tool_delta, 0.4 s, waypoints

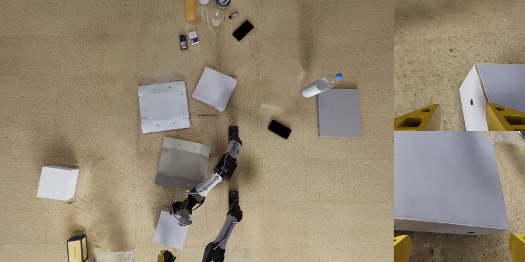R -122 1106 -439, -51 55 -66, -84 -49 24, 75. L -229 1120 -694, -74 43 52, 42 -31 85, 36. Camera 1237, 0 100 8, 100 0 0

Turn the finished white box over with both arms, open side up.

R454462543500499500499 L443465524500500499499
